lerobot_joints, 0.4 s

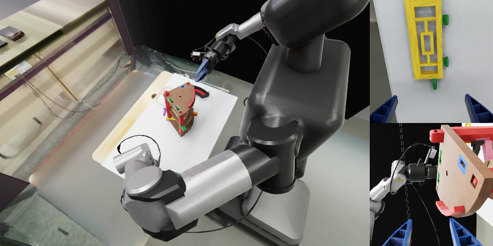R joints -47 -76 76 -78 -6 -68 48, 352 -163 283, 14 97 -17, -4 -17 -98, 40. L joints -70 72 -99 -89 -89 -49 -124, 341 339 71, -2 -2 -100, 2 -100 2, 72. Camera 104 436 910, 24 -45 -86, -88 -47 0
{"right_j1.pos": -47.1, "right_j2.pos": -75.6, "right_j3.pos": 76.1, "right_j4.pos": -77.7, "right_j5.pos": -6.4, "right_j6.pos": -68.0, "right_j7.pos": 48.4, "right_grip.pos": 39, "left_j1.pos": -69.5, "left_j2.pos": 71.9, "left_j3.pos": -98.6, "left_j4.pos": -89.1, "left_j5.pos": -89.2, "left_j6.pos": -48.8, "left_j7.pos": -123.9, "left_grip.pos": 71}

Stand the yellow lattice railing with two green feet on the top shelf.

{"right_j1.pos": -47.1, "right_j2.pos": -75.6, "right_j3.pos": 76.1, "right_j4.pos": -77.7, "right_j5.pos": -6.4, "right_j6.pos": -68.0, "right_j7.pos": 48.4, "right_grip.pos": 39, "left_j1.pos": -67.2, "left_j2.pos": 70.7, "left_j3.pos": -97.4, "left_j4.pos": -86.7, "left_j5.pos": -89.5, "left_j6.pos": -48.4, "left_j7.pos": -123.5, "left_grip.pos": 71}
